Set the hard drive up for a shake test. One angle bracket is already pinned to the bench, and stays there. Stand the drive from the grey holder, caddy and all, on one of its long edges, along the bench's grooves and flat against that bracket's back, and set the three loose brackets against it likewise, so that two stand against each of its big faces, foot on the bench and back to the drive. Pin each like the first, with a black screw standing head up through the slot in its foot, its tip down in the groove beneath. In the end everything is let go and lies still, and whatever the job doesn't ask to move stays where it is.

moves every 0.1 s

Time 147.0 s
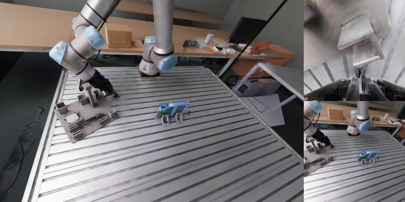C547 R471629370558580515475500597006

R500500500500500500494
R500500500500500500494
R500500500500500500494
hold
R500496503
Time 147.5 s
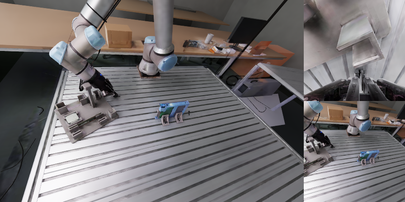C547 R471629370558580515476500597006

R501493506
R505481513
R508473517
R516463520
R522460520501500501494
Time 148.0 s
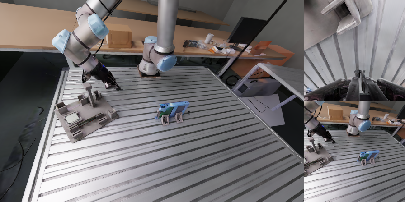C547 R474620375559580515476500597006

R529465504503503505494
R531474487506505509494
R534489461509508514494
R534497447511510516494
R535503437512513518494
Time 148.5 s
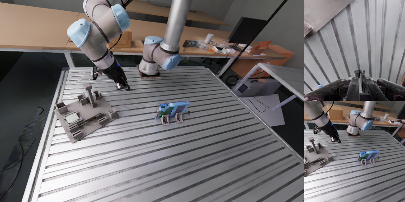C547 R490610364545587520488484598006

R537504438512515518494
R540505439512516519494
R542505441512517519494
R546506444513519520494
R548506447513521521494
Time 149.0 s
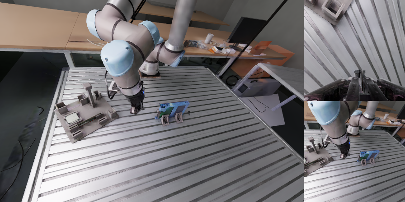C547 R507612339526593527518468593006

R554506454513524522494
R558506460514525523494
R563508474516528527494
R565508484518529530494
R565508505520528534494
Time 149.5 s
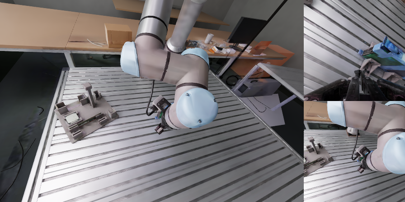C547 R537615323501588547571467562006

R564507517521526535494
R557507532521522535494
R551506536520518534494
R534504531515511526494
R522502522510507518494
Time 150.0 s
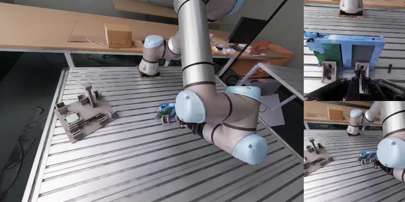C547 R559618336479565573595496531006

R509501510504503508494
R504501504502501503494
hold
hold
hold
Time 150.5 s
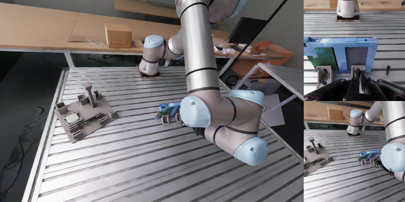C547 R561618337477562575596500529006

hold
R500502500
R500504500
R500509499
R500513500
R500515500
R500515501
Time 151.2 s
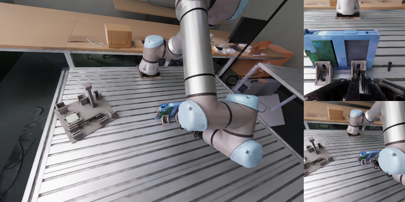C547 R561623337477562575596500529006

R500512500
R500510501
R500506500
R500505500
R500502500
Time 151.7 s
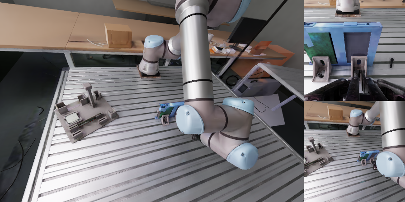C547 R561626337477562575596500529006

hold
R500500500500500500514
R500500500500500500506
R500500500500500500506
hold
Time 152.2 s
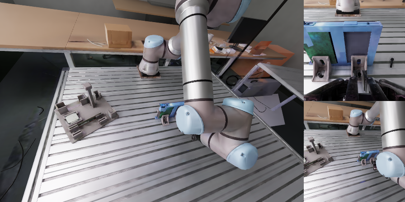C547 R561626337477562575596500529013

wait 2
R500498498
R501496496
R504489490
R506483485499500500500
R513480481491500501500
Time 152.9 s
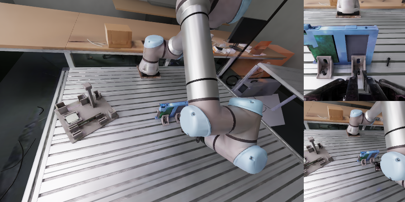C547 R562622333477563574596500529012

R517481481484501502500
R524486486470502502500
R527491491463503502500
R528495500456505502500
R525496503455506501500
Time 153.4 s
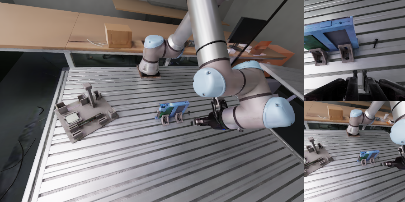C547 R573618328477591534597517520012

R520497512454506499510
R518496517455505498510
R513496524457506497509
R511495527459506496500
R506496532461505495500
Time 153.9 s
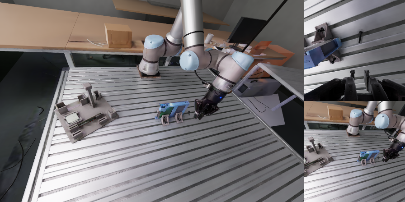C547 R580617337481593469598519497022

R504496535463504495500
R501496537466504494500
R499497539468503494500
R497497537472502494500
R496498535475502495500
